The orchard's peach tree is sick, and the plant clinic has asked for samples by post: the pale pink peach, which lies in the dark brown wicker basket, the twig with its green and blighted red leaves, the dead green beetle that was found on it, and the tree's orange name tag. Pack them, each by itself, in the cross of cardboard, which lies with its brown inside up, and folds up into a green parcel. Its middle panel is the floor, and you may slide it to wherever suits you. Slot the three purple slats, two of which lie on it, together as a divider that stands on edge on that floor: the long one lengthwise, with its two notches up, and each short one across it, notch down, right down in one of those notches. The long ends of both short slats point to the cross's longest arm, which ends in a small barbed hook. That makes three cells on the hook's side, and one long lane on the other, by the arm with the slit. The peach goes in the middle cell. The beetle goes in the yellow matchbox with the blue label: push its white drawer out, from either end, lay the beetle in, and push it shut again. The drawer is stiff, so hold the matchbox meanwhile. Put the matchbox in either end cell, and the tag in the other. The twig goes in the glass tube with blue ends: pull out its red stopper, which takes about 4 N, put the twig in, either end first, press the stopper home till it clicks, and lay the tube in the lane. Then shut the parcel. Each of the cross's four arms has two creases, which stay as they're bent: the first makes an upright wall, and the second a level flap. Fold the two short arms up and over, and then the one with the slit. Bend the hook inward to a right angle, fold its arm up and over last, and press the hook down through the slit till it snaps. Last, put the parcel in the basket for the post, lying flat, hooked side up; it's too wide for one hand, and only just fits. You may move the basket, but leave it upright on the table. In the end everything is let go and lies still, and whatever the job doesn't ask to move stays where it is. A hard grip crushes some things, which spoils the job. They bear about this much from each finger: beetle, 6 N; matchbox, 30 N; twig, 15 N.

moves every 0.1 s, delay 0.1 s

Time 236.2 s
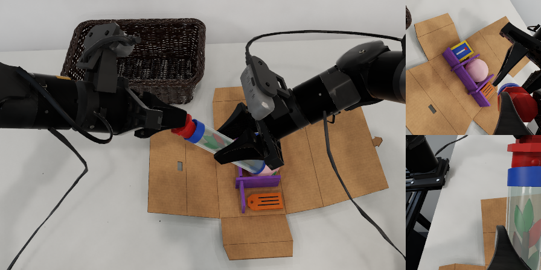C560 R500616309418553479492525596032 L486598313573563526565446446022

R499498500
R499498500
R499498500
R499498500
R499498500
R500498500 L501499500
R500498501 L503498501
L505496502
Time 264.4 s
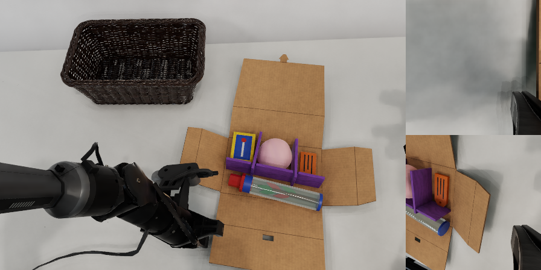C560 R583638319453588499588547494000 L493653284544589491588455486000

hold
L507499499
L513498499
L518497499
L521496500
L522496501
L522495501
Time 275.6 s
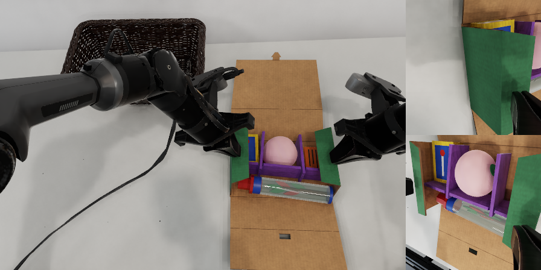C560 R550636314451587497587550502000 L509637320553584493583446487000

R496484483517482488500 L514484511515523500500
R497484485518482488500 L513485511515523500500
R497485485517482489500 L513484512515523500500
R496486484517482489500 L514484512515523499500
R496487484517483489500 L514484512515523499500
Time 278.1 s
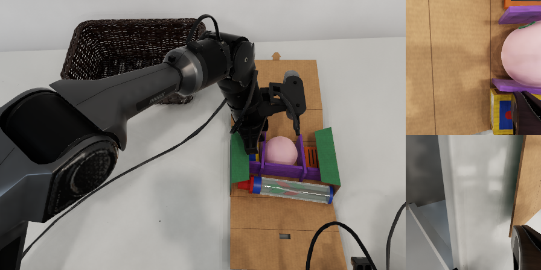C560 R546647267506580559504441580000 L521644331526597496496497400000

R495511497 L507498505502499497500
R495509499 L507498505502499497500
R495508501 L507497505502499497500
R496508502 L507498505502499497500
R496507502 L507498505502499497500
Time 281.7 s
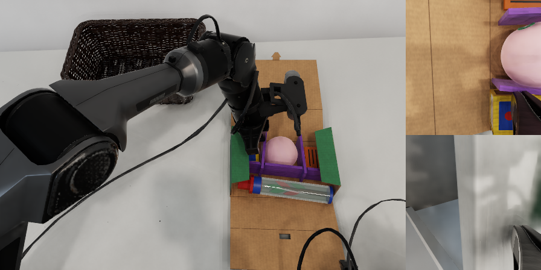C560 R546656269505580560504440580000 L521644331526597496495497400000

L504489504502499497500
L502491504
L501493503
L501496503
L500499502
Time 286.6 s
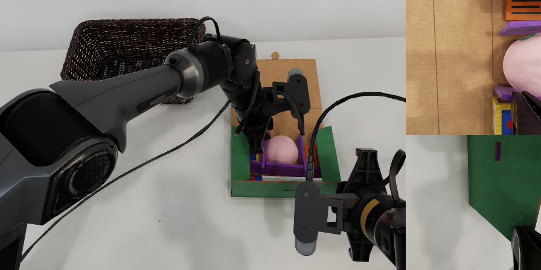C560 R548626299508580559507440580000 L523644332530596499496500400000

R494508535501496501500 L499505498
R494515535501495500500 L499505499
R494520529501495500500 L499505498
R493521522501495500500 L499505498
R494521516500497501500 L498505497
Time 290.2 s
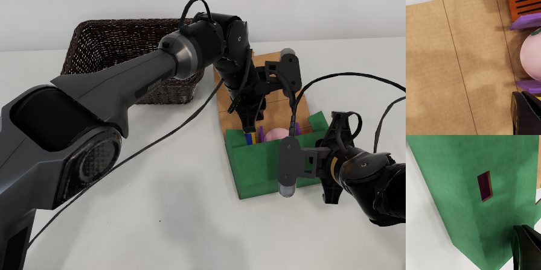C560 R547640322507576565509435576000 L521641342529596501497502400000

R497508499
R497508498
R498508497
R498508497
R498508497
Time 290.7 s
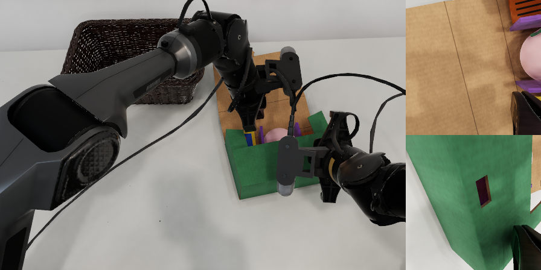C560 R547640323506575565509434575000 L521640342529596502497503400000

R498507497
R499506497
R499506497
R499506497
R499506497
R499506497
R499506497
R499506497
R499506497
R500506497
R506496498
R513486500
R527484503
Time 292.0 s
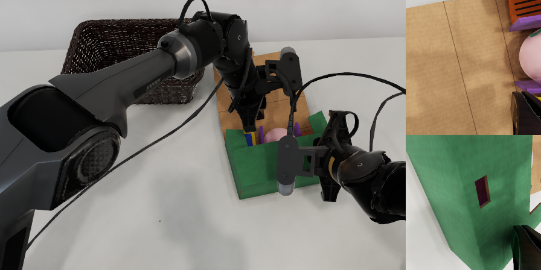C560 R547640323505576564507435576000 L521640341530595501497502400000

R537483507
R535484508
R534486507 L504500499
R532487507 L507500498
R530488506 L509500498
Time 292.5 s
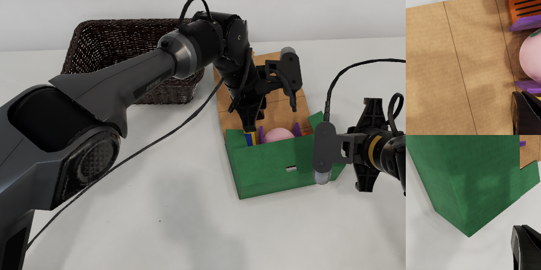C560 R561637326506578562508438578000 L521640341530595501497502400000

R522489505 L509501497
R512490503 L512503496
R504492502 L513505495
R501492501 L510505495
R500492501503500500500 L506507496
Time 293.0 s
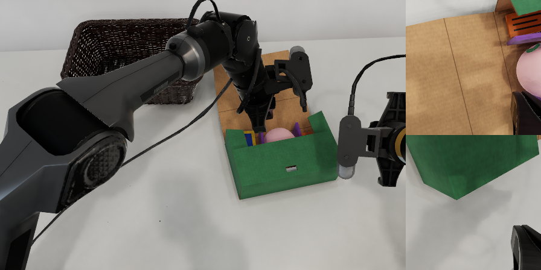C560 R568636327506579561508438578000 L526639340531595502498503400000

R500492502503500500500 L503510497
R500492501503500500500 L501513498
R500494501 L501514499
R500496501 L501512499
L500514499
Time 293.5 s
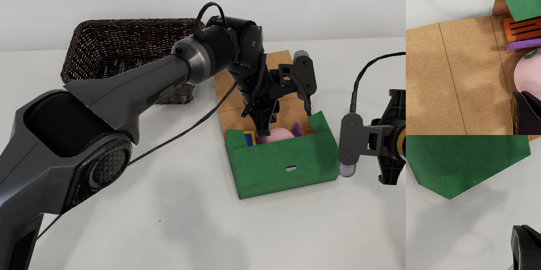C560 R568634327505577563508436577000 L527641340531595502498503400000

L500515498
L500514498
L500511498
L500508498
L500507498
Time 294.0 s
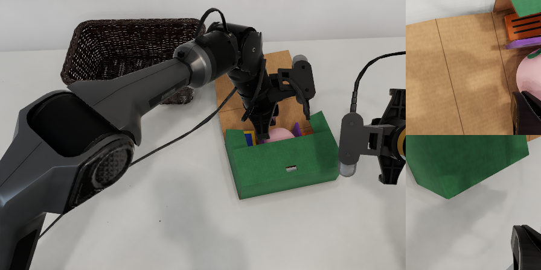C560 R568633327505577564508436577000 L527643340531595502498503400000

L500507498
L500506499
L500504499
L500502500
hold
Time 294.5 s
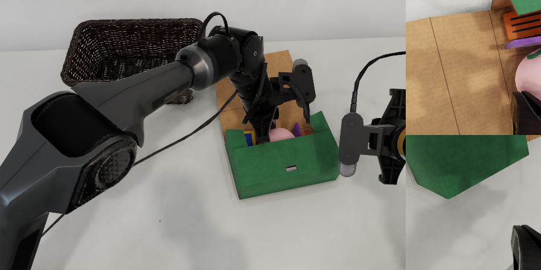C560 R568633327505577564508436577000 L527645339530595501498502400000

L496500500
L492500499
L493499499
L493495500
L493494500
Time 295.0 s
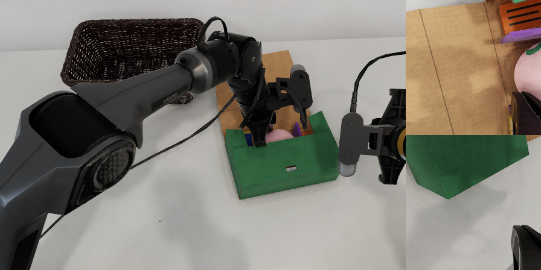C560 R568633327505577564508436577000 L525647338529596501497502400000

L492494500
L492494500
L491495500
L492495500
L494495500
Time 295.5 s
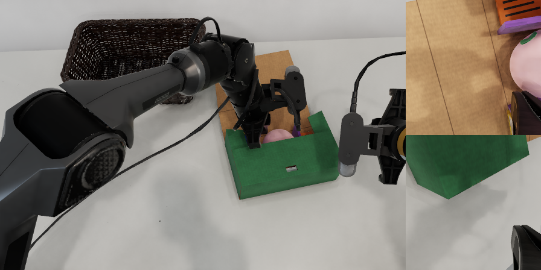C560 R568633327505577564508436577000 L523646337529596502496503400000

L496496501
L498496501
L498496501
L498496501
L498496501
L498497501
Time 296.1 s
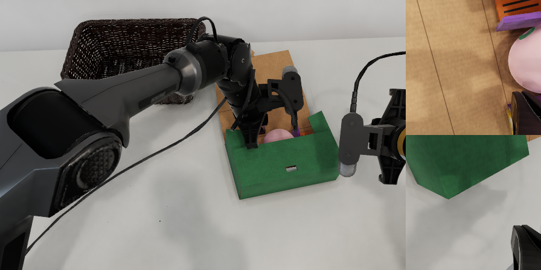C560 R568633327505577564508436577000 L522646337529596502496503400000

L499497501
L500498500
L501498500
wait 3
L500499505
L500499509
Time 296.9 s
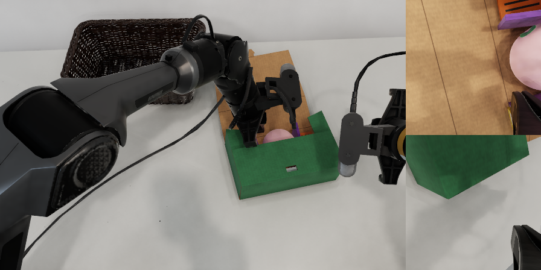C560 R568633327505577564508436577000 L521646337530595502497503400000

L500500509
L497504507
L495506506
L495506505
L494505503
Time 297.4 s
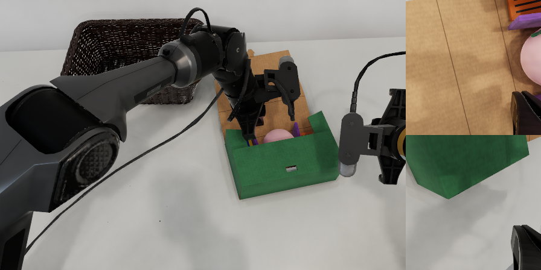C560 R568633327505577564508436577000 L521644341530595503497504400000

L492505500
L491505498
L492504498
L496502500
L499500501
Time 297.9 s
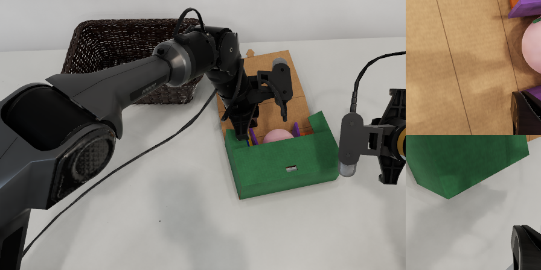C560 R568633327505577564508436577000 L518645340529596501497502400000

hold
hold
hold
hold
L500501499
L500501497
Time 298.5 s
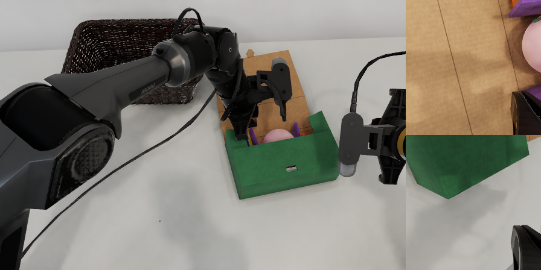C560 R568633327505577564508436577000 L518645340530595501497502400000

L501500495
L502500494
L502500494
L503500493
L503500494
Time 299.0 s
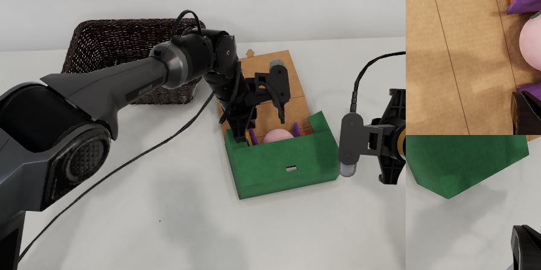C560 R568633327505577564508436577000 L517646339530596502498503400000

L503500495
L503500497
L503500497
L503500497
L503500497
L502500498
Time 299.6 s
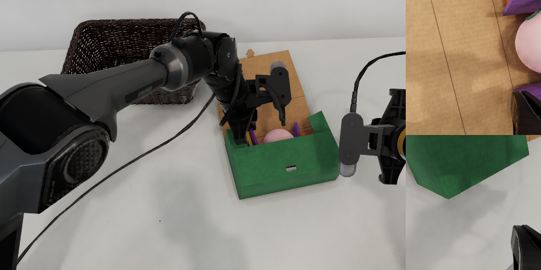C560 R568633327505577564508436577000 L517646338530595502497503400000

L501500499
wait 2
R506496513499503496500 L500494502
R511492526499505492500 L499488505
R515490536498507489500 L499482507
R511496525497506492500 L498486505
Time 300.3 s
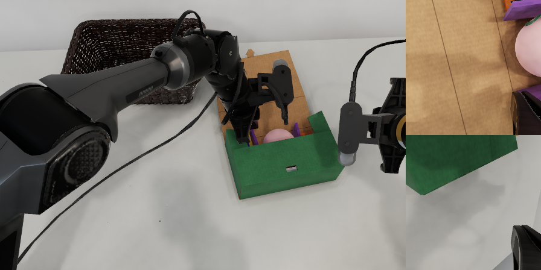C560 R570631333511576564506435576000 L519644339531595502497503400000

R510500525492505491500 L496478502499499500500
R509503529487505489500 L494470500498497500500
R502508528481504490500 L493473497493491498500
R495513521477502493500 L491482495488486496500
R484518512475498499500 L490492492484483495500
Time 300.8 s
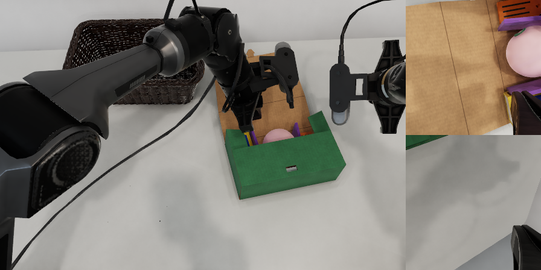C560 R574629346527581552502445584000 L519635338532595499502499400000

R476520506475495502500 L491496490483482494500
R469519502476491506500 L491498488482482494500
R465518501478490508500 L492498487482482494500
R462516499480488510500 L492497488482482494500
R460514498481487511500 L492497488483481494500
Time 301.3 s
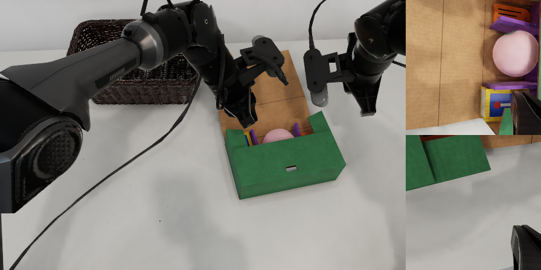C560 R564635349520594527496474596000 L516633334542590489527476407000

R461513497483486512500 L492496488483481494500
R461512497485486513500 L493496488483482493500
R473518497490490509500 L493496489483482493500
R484525497494495505500 L493496490483482493500
R493530498497498502500 L493496491483481493500
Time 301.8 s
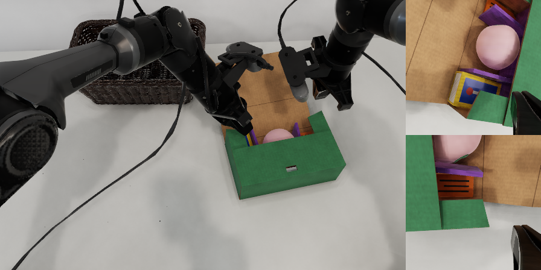C560 R551640349503599510482491598000 L513632328554582480545452425000

R497533499 L494496492484481493500
R497525500 L494496492484481493500
R498515500 L494496492484481493500
R498508500 L494496492484481493500
R498506499 L494496492484481493500
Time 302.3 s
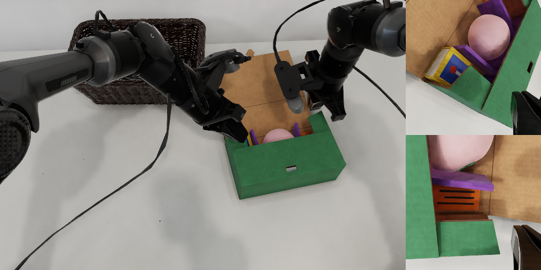C560 R550647349502600508481492598000 L511631323567571478557433453000

R498506499 L494496492484481493500
R498506499 L494496492484481493500
R498505499 L493496493484481493500
R499504499 L493496493484481493500
R500502499 L495497496490487495500
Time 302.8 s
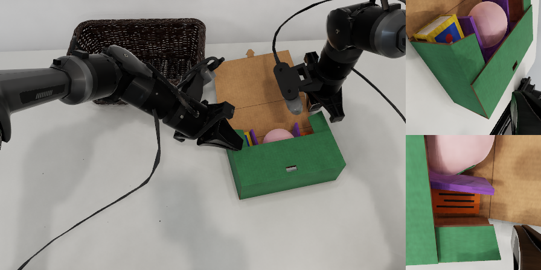C560 R550648348502600508481492598000 L509629318578560483559420486000

L496497497491489496500
L496497496491489496500
L495497496490489495500
L495497495490488495500
L495497495489487495500
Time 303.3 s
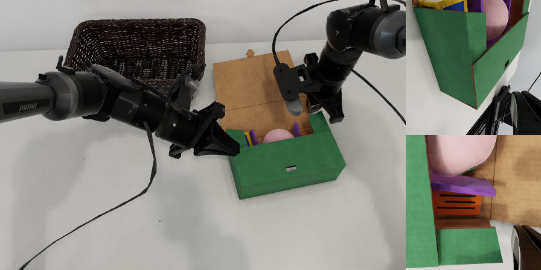C560 R549649348501600508481493598000 L508628315584553488554416508000

L496497495489488495500
L496498498493492497500
L497499500497496498500
L498499501
L498499501
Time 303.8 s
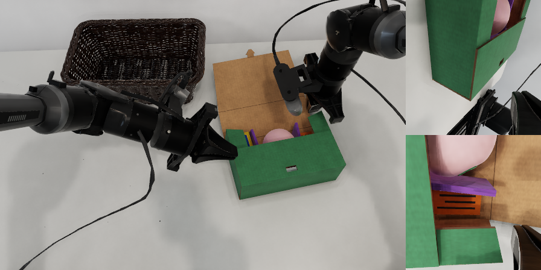C560 R549649348501600508481493598000 L507628314587549493549416523000

L498500501
L498500501
hold
hold
hold
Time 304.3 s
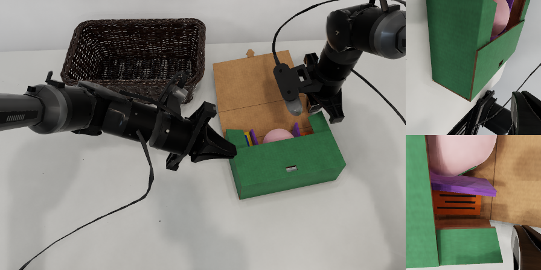C560 R549649348501600508481493598000 L506627314587549494548416524000

hold
hold
R501500495
R502500490
R504499487500503500500
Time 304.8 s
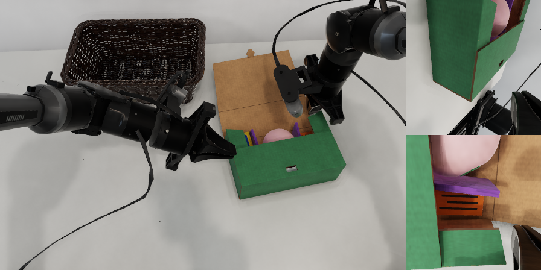C560 R550650347502600507481494598000 L506627314587549494548416523000

R505496488501506501500
R506495487501508501500
R507496485501509500500
R507496484500510500500
R508496484500510500500
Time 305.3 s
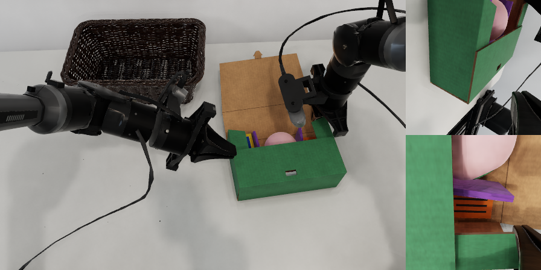C560 R551650341502600507488493599000 L506627314587548494548416523000

R508497485501509500500
R507497487501508500500
R507497490501507500500
R505496495501505499500
R505497495500505499500
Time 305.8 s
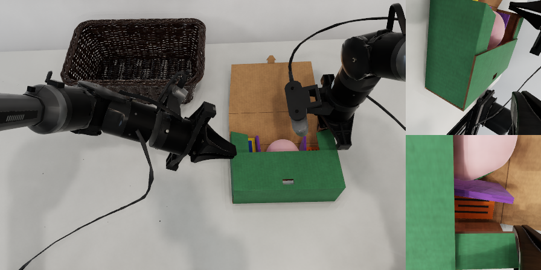C560 R553650335502600507499494600000 L506627314587548494548416523000

R506497494500505499500
R506497492501505499500
R507497491501505499500
R506497495501503499500
R504497498
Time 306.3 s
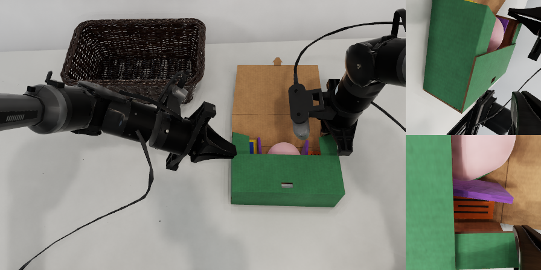C560 R554650332502600506505494600000 L506627314587548494548416523000

R504497500
R504497500
R504497500
R504497500
R503497500
R502498501
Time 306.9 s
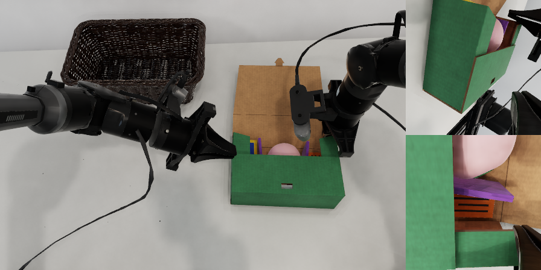C560 R555649332503600507506493600000 L506627314587548494548416523000

R501499501
R501499501
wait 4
R500490507 L508512499
R500482513 L517525498
R500481512 L517526499
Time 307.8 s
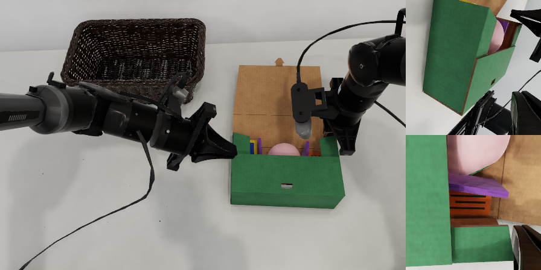C560 R555648333503600508506492599000 L507629314588548494548415524000

R498475514500500500514 L511520499
R496470517500499500506 L504513501
R496472515 L501509501
R488482520502499500514 L501509500
R481492525504499500518 L500509500
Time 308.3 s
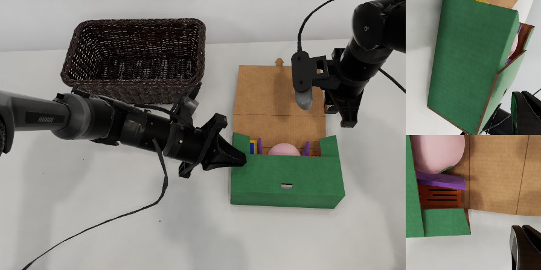C560 R554637341503599510507490599008 L511635314588547494547415524000

R474498531505500500509 L500509500
R479503522 L500508500
R479504522502500499512 L500508500
R476503525503499499512 L500508500
R474503529504499499506 L500509499
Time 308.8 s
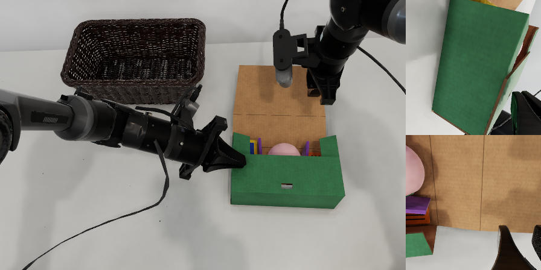C560 R546634353503598518507482598030 L511637314588547494547415524000

R479503522503499499500 L500508499
R481504518503500499512 L500507499
R483504516502500499512 L500507500
R484504515502500500506 L500507500
R486504513 L500506499
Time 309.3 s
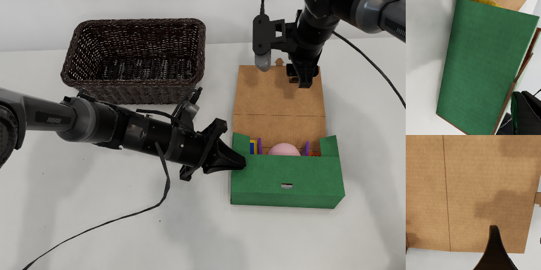C560 R539634363503597524507475597045 L511638314588547494547415524000

R488505510501499499500 L500507499
R490505507 L500507499
R491505506 L500507499
R491505506500500500500 L500508498
R491505505 L500508498
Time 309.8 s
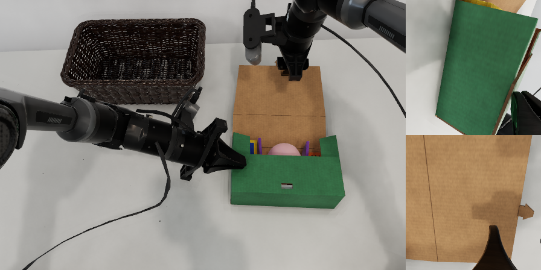C560 R536634367504596526507473596045 L511638314588547495547415523000

R491505505500500500500 L499508498
R492505503 L499508498
R494505501 L499508498
R495505499 L499508498
R496505499 L499507498
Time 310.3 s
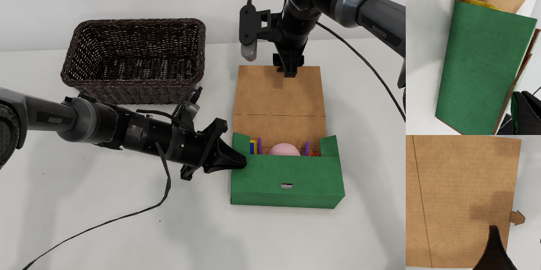C560 R534634369503596528508472596045 L511638314588546495546414523000

R496505499 L499507499
R496506498 L499507498
R497505498 L499507498
R498503499 L499507499
L499507499
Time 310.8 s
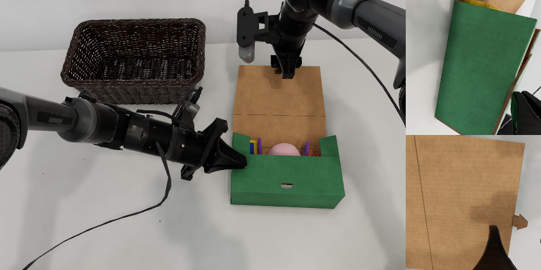C560 R533635369503596527507473596045 L511638314589546495546414523000

L499507498
L499507498
L499507498
L499506498
L498507498
R501505503 L498507498
R502510505 L499506498
R503513506501500500500 L499506498
R501509506 L499506498
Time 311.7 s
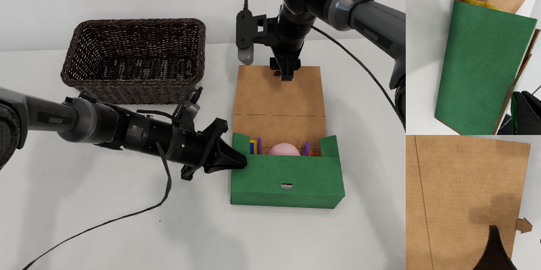C560 R533637369504597526507474596045 L511638314589546495546414523000

R501507507 L499506498
R503508506 L499506498
R503509506 L499506498
R504508507 L499506498
R504508508 L499506498
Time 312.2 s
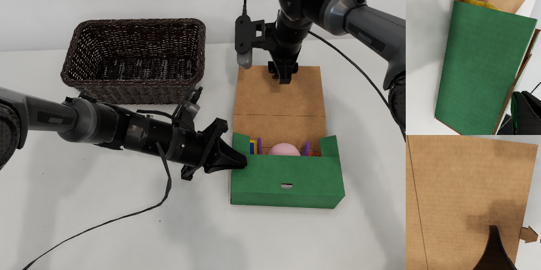C560 R533640370504597526506474596045 L511638314589546495546414523000

R504506508 L499506498
R503503507 L499506498
R502500506 L499506498
R502499505 L499506498
R502499505 L499506498
